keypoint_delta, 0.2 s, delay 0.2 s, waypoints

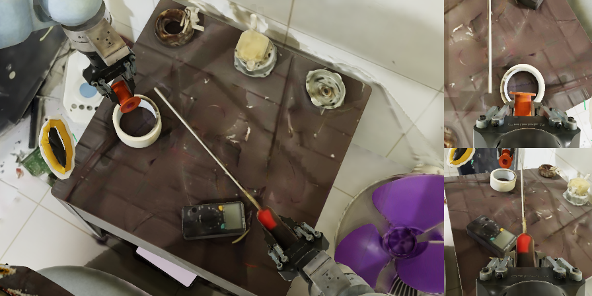R 89 1116 225, -39 69 62, 76 -14 63, 33. L -178 1123 464, 14 97 -17, -80 1 -60, 28. Camera 1203, 0 95 31, 100 0 0

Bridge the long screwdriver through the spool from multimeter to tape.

R471498465527495521476504479 L499502500522499516477500483
